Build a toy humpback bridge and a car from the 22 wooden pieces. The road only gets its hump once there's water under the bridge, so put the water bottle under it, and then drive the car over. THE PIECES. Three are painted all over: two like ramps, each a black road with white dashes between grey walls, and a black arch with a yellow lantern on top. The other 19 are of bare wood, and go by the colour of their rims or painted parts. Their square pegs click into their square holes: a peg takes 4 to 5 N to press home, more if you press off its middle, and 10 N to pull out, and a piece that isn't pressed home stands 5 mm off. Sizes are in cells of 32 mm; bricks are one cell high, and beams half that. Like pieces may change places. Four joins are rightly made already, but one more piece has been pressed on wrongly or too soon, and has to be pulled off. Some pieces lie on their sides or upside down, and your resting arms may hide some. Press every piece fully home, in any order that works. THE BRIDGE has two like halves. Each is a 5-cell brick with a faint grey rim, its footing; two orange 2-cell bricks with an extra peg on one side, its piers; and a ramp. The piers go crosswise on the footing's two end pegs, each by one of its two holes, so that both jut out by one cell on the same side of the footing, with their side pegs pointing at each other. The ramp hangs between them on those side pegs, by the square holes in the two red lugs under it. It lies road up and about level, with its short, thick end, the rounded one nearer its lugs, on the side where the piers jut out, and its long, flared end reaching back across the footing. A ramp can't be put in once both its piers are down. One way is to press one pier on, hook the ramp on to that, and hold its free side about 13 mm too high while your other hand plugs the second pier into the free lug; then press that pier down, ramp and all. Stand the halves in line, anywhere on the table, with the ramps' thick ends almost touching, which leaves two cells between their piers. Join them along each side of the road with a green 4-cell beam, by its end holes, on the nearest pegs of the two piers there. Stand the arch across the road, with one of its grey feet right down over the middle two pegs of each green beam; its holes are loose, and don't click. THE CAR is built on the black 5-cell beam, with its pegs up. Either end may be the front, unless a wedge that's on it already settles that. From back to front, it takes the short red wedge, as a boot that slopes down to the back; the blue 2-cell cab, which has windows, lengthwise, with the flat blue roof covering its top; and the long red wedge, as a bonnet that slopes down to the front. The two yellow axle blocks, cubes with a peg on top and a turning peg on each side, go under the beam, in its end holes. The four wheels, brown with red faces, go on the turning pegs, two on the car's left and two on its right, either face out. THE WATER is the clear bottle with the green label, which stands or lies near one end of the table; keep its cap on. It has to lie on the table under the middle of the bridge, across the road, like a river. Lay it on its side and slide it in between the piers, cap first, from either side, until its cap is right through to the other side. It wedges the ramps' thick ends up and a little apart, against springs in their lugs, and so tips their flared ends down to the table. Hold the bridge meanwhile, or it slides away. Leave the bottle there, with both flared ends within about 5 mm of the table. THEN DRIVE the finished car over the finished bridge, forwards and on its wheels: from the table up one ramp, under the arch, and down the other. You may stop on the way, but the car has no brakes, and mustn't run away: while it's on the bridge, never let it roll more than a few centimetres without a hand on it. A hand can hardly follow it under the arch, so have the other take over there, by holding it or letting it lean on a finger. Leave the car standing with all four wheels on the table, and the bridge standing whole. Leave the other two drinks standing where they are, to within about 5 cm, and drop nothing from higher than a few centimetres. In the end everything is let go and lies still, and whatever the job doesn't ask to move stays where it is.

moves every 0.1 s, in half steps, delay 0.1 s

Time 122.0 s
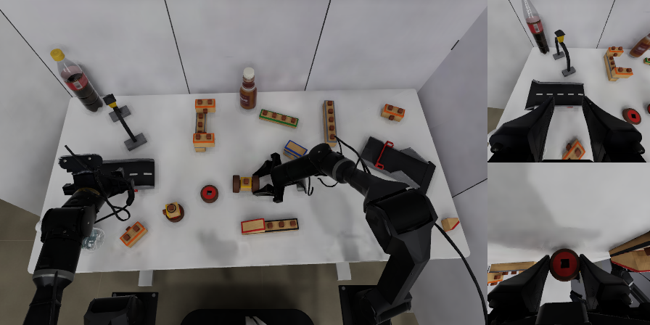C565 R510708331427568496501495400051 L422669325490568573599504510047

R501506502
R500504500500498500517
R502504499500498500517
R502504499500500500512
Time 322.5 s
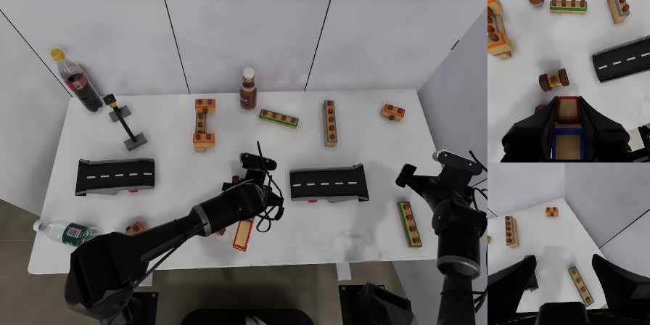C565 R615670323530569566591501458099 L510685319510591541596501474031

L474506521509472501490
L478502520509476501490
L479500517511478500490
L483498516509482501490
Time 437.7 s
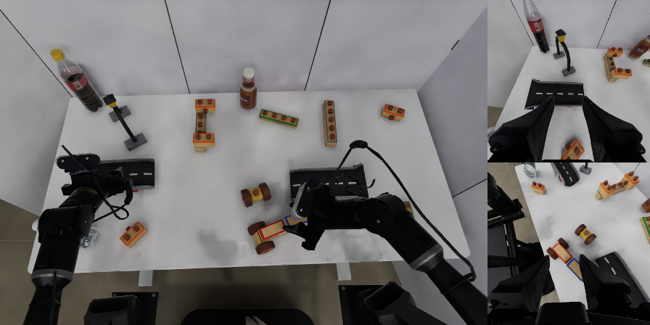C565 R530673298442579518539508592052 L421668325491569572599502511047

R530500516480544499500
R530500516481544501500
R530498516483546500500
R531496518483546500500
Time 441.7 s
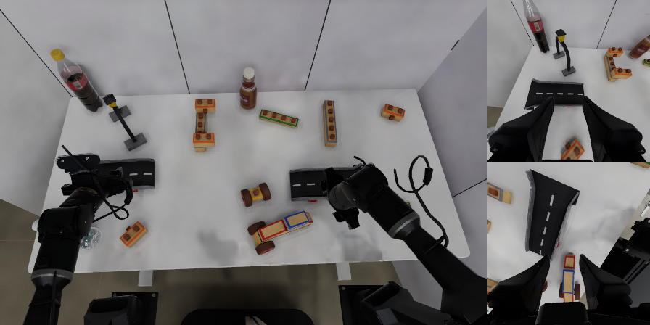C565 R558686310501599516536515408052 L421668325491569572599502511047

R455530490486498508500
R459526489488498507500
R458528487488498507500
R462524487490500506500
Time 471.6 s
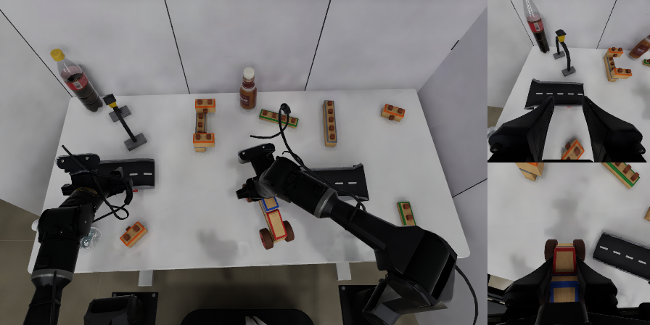C565 R515681319487595528594503534031 L421668325491569572599502510047

R566418439519494527490
R569426442522496528490
R570446469519506525490
R571466499515516520490
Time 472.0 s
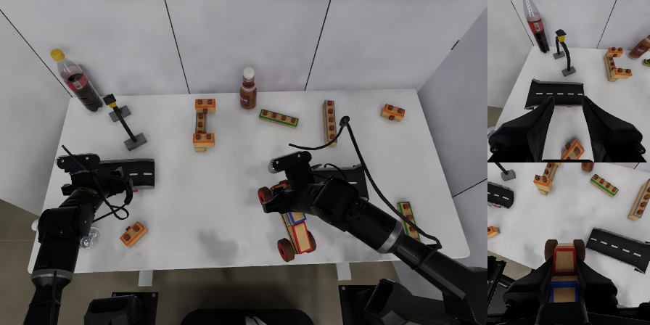C565 R526665309473588538592513537031 L421668325491569572599502510047

R568486535509526511490
R566500555502532506490
R552506554502530504490
R554506554501530502490
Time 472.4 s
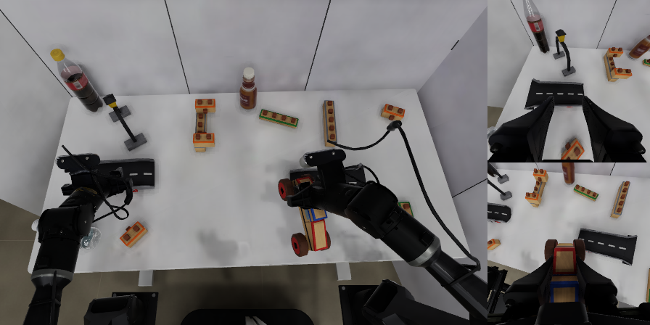C565 R538662312474585545596516524031 L421668325491569572599502510047

R559506556501534502490
R557508555499532503490
R561508553499534503490
R567506553499534503490
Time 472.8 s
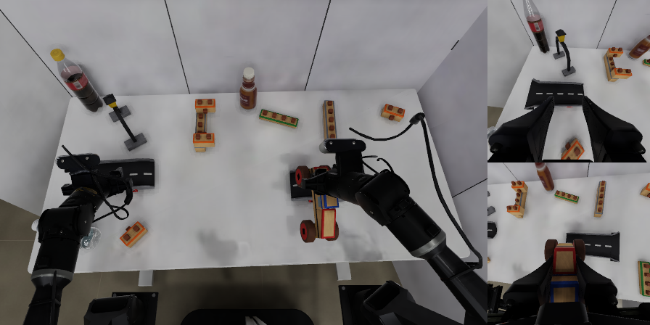C565 R548663319482586548598516508031 L421668325491569572599502510047

R563502550502532504490
R566502546502534504490
R573504546502536504490
R569504543502534504490
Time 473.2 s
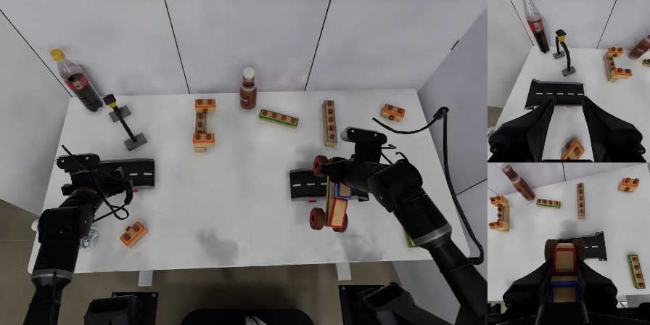C565 R560663325491586550598516490031 L421668325491569572599502510047

R572502540502534504490
R578502537502534504490
R574502534502534504490
R579504528501534502490
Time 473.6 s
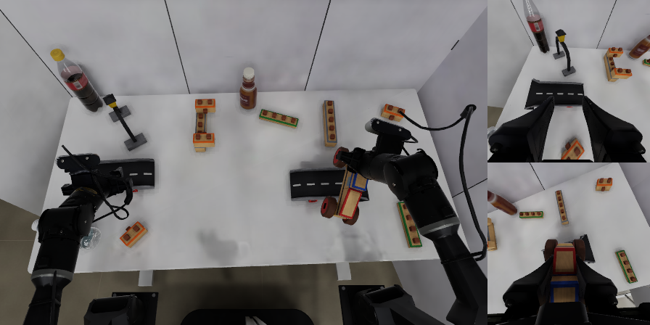C565 R572664330500587550595517472031 L421668325491569572599502510047

R583504524501534502490
R582504521502534504490
R585504517502534504490
R586504515503534501490
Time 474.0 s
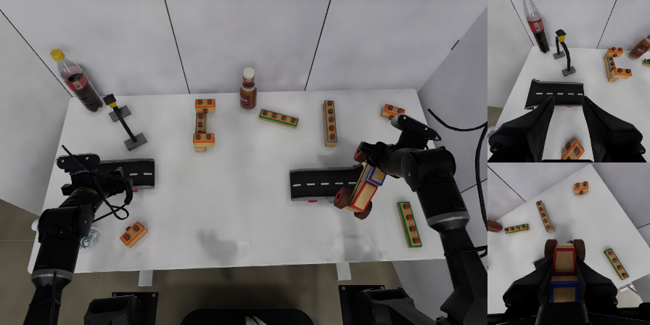C565 R585664332508587549588517455031 L421668325491569572599502510047

R583504512503534501490
R587502506503534501490
R591502502503536501490
R591502500503534501490
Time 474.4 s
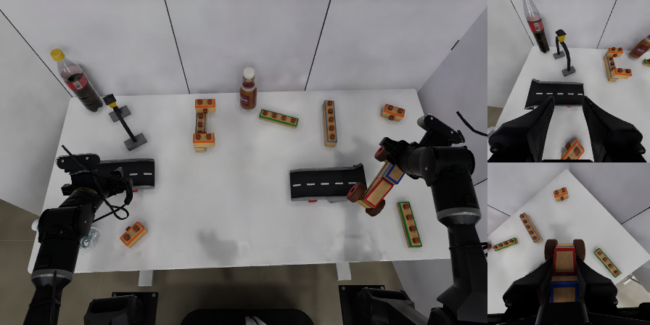C565 R598665331516587546578517440031 L421668325491569572599502510047

R590504498503534501490
R591506495501534502490
R584506494501532502490
R578518511497528503490
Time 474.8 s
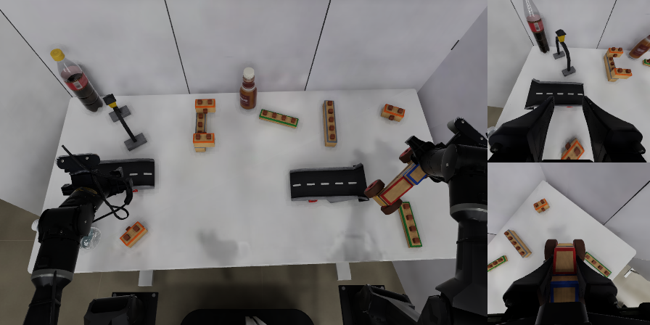C565 R613665329524588542566516427031 L421668325491569572599502510047

R576532527491526506490
R557532529491520506490
R545540536490514506490
R538548545487510505490
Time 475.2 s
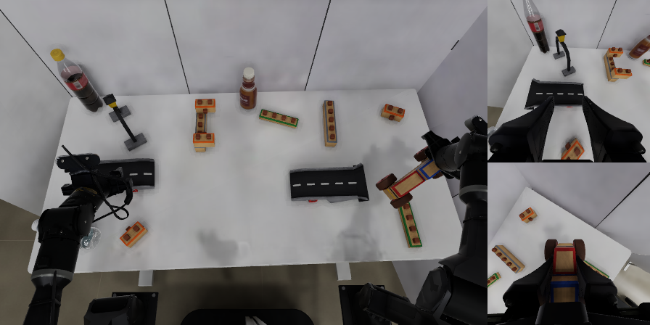C565 R623669332527590535557514419031 L421668325491569572599502510047

R539556553485508506490
R539566553483508507490
R537568550483506507490
R535566544483506507490
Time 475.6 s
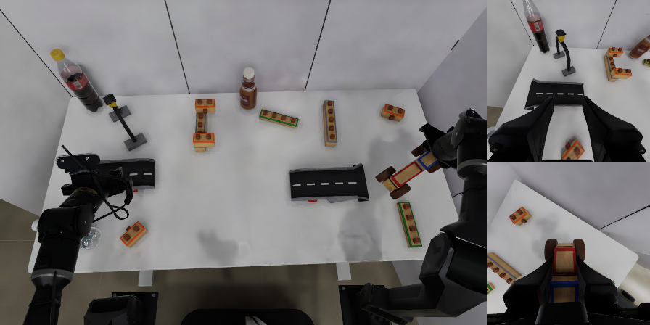C565 R627678341524594526555509417031 L421668325491569572599502510047

R528548527488506503490
R523542519490506502490
R521538513490506502490
R521538513490506502490
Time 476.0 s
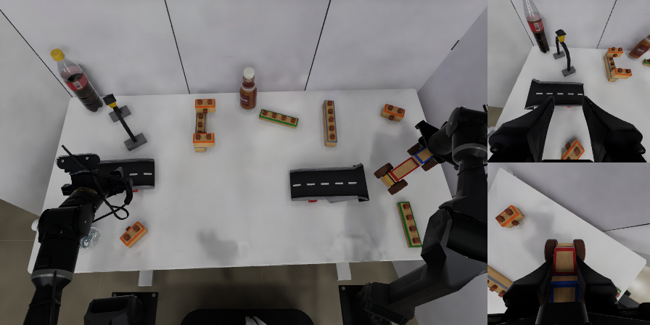C565 R630686346521596519554505416031 L421668325491569572599502510047

R519536510490506502490
R517530506492506501490
R516520502496504500490
R513518499494504500490
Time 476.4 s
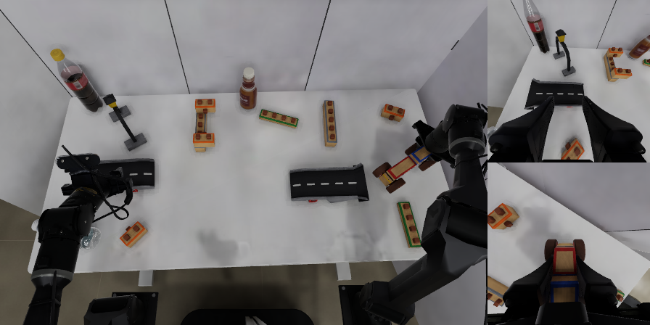C565 R631691348519597515553503415031 L421668325491569572599502510047

R512518497492504501490
R511522495492504501490
R509524494490504502490
R509522494492504501490
